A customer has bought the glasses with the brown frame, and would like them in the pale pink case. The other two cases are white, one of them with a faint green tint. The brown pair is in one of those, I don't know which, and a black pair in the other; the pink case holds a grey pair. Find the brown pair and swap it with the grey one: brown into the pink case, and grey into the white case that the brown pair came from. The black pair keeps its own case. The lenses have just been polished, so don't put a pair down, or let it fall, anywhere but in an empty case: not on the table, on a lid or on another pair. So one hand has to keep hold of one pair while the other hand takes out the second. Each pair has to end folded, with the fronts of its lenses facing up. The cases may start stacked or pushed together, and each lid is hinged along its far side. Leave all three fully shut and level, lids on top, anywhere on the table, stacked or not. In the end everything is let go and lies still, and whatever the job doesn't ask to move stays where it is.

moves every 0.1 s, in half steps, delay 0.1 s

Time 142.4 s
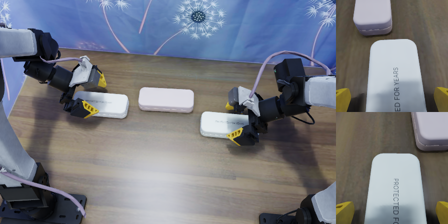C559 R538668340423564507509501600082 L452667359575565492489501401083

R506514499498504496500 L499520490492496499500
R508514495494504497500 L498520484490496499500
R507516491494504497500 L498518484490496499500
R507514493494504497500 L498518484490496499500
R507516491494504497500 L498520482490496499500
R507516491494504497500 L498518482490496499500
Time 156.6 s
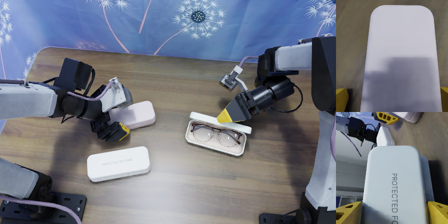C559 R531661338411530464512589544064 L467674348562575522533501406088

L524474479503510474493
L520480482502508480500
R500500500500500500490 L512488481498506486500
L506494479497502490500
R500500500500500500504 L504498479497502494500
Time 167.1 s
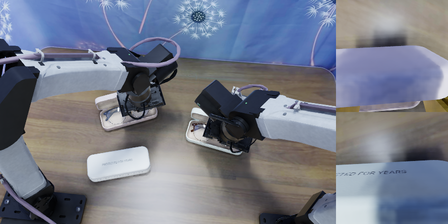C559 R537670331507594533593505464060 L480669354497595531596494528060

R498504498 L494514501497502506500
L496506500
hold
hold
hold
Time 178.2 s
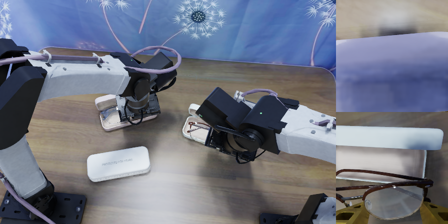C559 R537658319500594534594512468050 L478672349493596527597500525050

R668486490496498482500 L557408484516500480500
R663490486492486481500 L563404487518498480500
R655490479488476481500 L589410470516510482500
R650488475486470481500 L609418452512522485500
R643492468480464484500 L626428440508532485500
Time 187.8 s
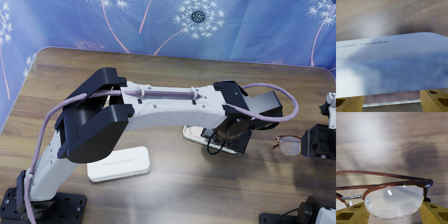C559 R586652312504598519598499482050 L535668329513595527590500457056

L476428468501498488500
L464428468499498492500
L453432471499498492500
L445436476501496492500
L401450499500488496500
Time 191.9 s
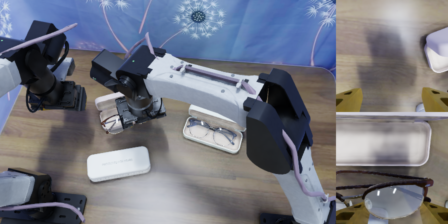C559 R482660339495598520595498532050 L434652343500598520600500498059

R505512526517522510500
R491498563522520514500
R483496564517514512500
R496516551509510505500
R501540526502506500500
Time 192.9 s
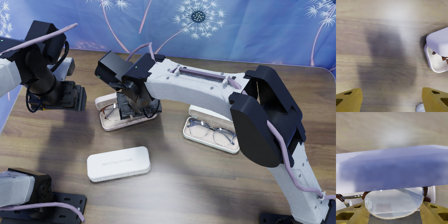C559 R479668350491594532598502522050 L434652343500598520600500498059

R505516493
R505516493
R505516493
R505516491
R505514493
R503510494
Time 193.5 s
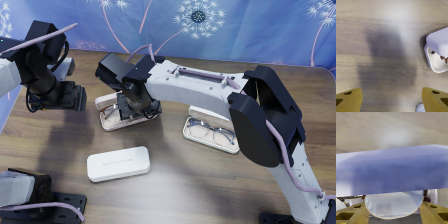C559 R479669350491594532598502522050 L434652343500598520600500498059

R500504496
hold
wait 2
R496506500
R494510505
R495516509498500498500
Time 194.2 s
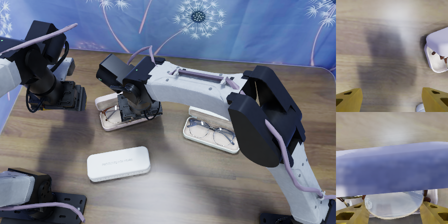C559 R479671350492595531598501522050 L434652343500598520600500498059

R495518511
R491512513498500498500
R490502515
R491504511
R493502509498500500500
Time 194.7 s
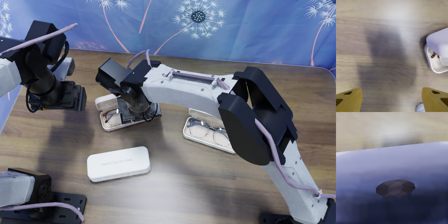C559 R479675351494595530598499522050 L434652343500598520600500498059

R494504505
R498504502498500498500
hold
hold
hold
hold
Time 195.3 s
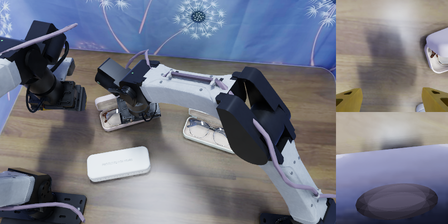C559 R479675351494595530598499522050 L434652343500598520600500498059

hold
hold
hold
hold
R498494500500500502514
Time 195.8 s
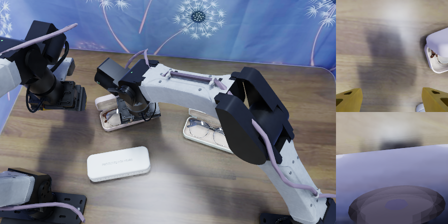C559 R479675351495596529598498522050 L434652343500598520600500498059

R496486500500500504505
R498480502
R498474502504500504500
R494466505507500507500
R492458505507500509500
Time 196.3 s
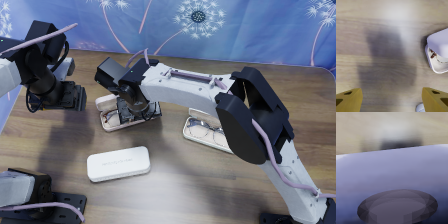C559 R479675351495596528598499522055 L434652343500598520600500498059

R493448507509500511500
R491438507509500511500
R495432492509498511500
R496424480509498511500
R511414471509498511500
R524412463507500509500
R546412465507500509504
R563414469507502507500
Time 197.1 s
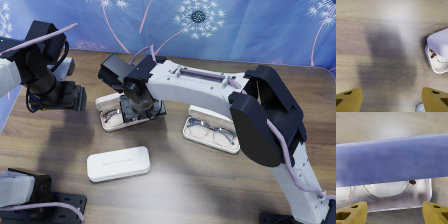C559 R483669348494596529598499522056 L434652343500598520600500498059

R586430454503518508500
R600444441501534508500
R617458433499548508500
R624464434499556508500
R628466436499560506500 L548504495500492498500
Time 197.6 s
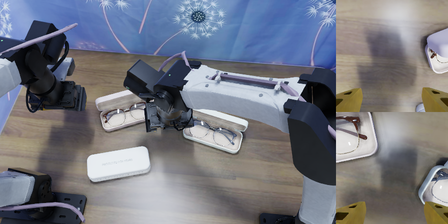C559 R504662334500597525600498506058 L434652343500598520600500498059

R628470438501562506500 L597506487497484494500
R626474436501562506500 L625512486498472496500
R626478436501564506500 L622512495500460500500
R588480456502546504500 L622502509506452501500
R548484475502528502500 L622496515512448499500
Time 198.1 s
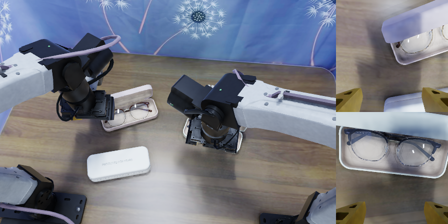C559 R530659320510598517596495471058 L456656337499599514600501504059

R515488490504514504500 L620498515514448500500
R508490495504508504500 L618502511514448500500
R506490497506506503500 L578500514512460501500
R506490495506504503500 L538496514510470501500
R506490497506504503500 L516490516510482499500
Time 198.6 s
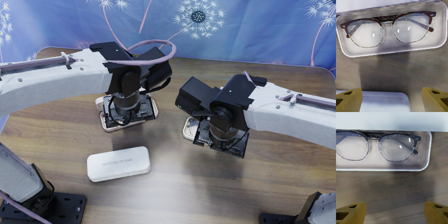C559 R530659320511598517594496467058 L475658337494598516596502526059

R506490497506504503500 L512488517510490499500
R506490497506504503500 L512492515508496501500
R506492497504502504500 L511492513506498501500
R506492499 L509494511
R504496500 L507496505
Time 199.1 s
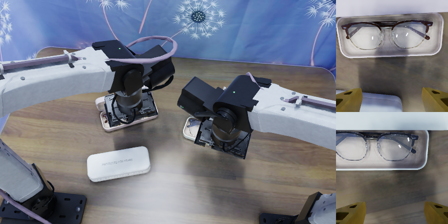C559 R531658319509598518594497465058 L476657338493598519595501531059

L502498502
hold
hold
hold
hold
R499488548500500500481 L486490542500498498481
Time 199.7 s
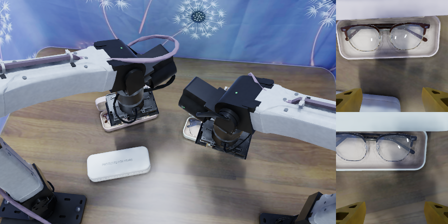C559 R531658319510598519594498465058 L476657339493598520595501531059

R499474597498502502481 L471480586498496496481
R490466630494498505491 L458476611493498495490
R484468632491492507500 L456480609487504495500
R496490607487486506500 L463498585483510496500
R508510588485486506500 L469514570483512496500
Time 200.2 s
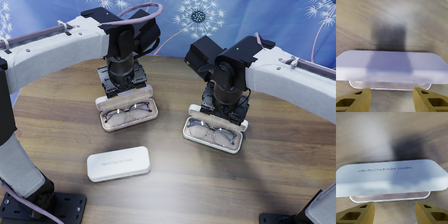C559 R533653339509598517591498459040 L469653357492598518593501538041

R506540534482484502500 L480542520482514498500
R495562494480484500500 L492560483482514500500
R479550472488486503500 L510546463489510495500
R466536466494490505500 L517532456495506494500
R461522456496490504500 L522520447497506492500
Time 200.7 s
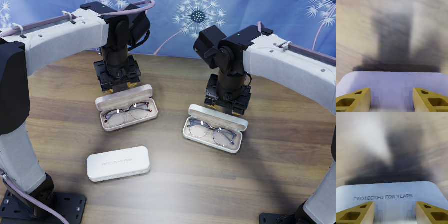C559 R536659344510599510593495463040 L466659361492599511594504533041

R462516448499494506500 L519512438497502494500
R468512449499498506500 L513510438497498494500
R471514453 L512514442497498494500
R473518459 L509518451497496494500
R476522462 L507520453497496494500
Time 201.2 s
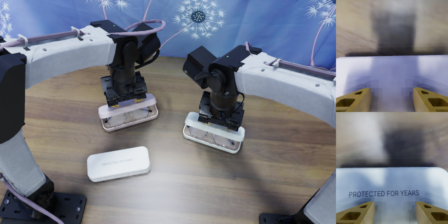C559 R532663335510599510594494466040 L470663352492599511595505530041

R478528464498500504500 L505528453497496494500
R478532466 L503536453
R481532476 L500534464
R482530484 L499530474
R481518496 L500520486499496494500
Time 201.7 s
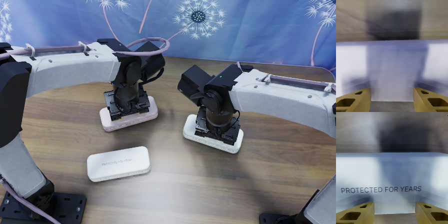C559 R530669329510599510594494466040 L471669346492599511595504531041

R480516500498500504500 L503516490
R480514500 L503516490
R480514500 L503514492498500496500
R473492509503498508500 L510494499501500492500
R464470516507498511500 L519472508505500489500
R462440520507498513500 L520436514508498485500
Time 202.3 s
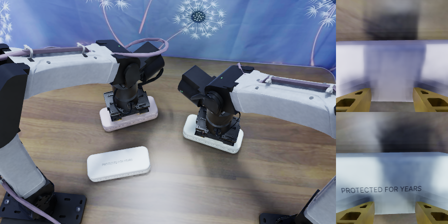C559 R530668329509599511594495465040 L471669346493599512595503532040

R462412524510500515500 L520404518510498485500
R497402508507500513540 L489384505508498485539
R528402495507500511540 L459378496509498487539
R556412482503498508519 L434380489507500489519
R568422480503496506500 L428384488507502491500
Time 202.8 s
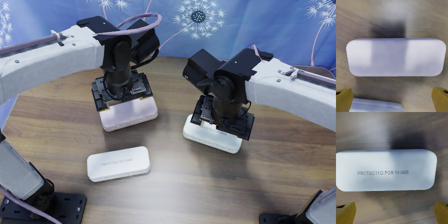C559 R533654329507599513593498463079 L469651346495599514594500534078

R574428474498494502500 L447428480500504496500
R576430463494492501500 L467470473492506501500
R544454479494490503500 L486496479492506501500
R508472499501490508500 L495500489496504498500
R487486509501490508500 L497500494498504496500
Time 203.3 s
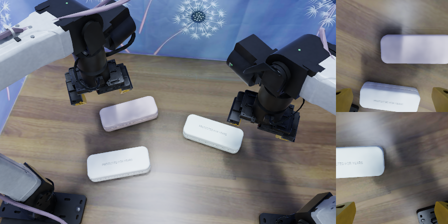C559 R549641322510599510592494462080 L460640343493599513594502533078

R487490507501492506500 L498500496498504496500
R487490507501494506500 L497500494497502494500
R487490507501496506500 L498500496
R489490507501496506500 L497500494
R492496505 L497500494
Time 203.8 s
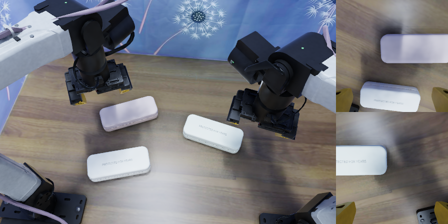C559 R548640322507599511594497465080 L459640343495599512595501533078

R496500502 L499500494
L497502494
L498504496
L498504498
hold
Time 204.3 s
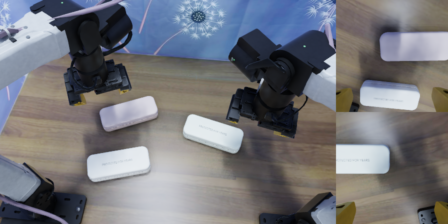C559 R548640322506599511594498466080 L459640342496599511595500532078

hold
hold
hold
hold
hold
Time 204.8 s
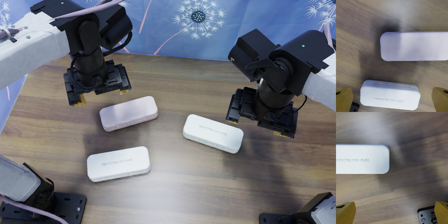C559 R548640322506599510594498466080 L459640342496599511595500532078

hold
hold
hold
hold
hold
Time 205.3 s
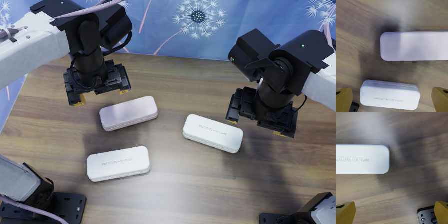C559 R548640323506599510594498466080 L459640342496599511595500532078

hold
hold
hold
hold
hold
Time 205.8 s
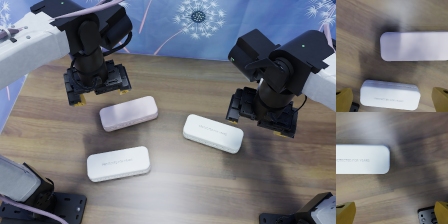C559 R548640323506599510594498466080 L459640342496599511595500532078

done
